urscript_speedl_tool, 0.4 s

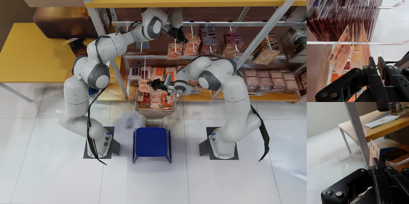R -63 1200 681, -96 8 26, 28 31 91, 3. L 192 846 791, 72 69 -2, -1 -1 -100, 11. Camera 1705, -2 92 39, 100 2 0

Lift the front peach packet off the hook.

speedl(in_tool([0.000, 0.000, 0.000, 0.00, 0.00, 0.00]), a=5) # right
rq_move(255) # right
speedl(in_tool([-0.002, 0.000, 0.000, 0.00, 0.00, 0.00]), a=5) # left
rq_move(220) # left
